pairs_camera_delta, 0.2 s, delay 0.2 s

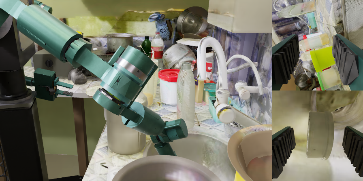R 191 373 777, 45 83 33, -11 -31 94, 56. L -318 -1 1135, 98 21 -1, -17 79 59, 39. Camera 503, 0 -94 -35

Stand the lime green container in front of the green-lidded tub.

R: position x=+6 y=-157 z=+52 rotation rx=+24.5 ry=+13.8 rz=+10.4 grip=-1 | L: position x=+0 y=+0 z=+0 rotation rx=+0.1 ry=-0.1 rz=+0.0 grip=-1
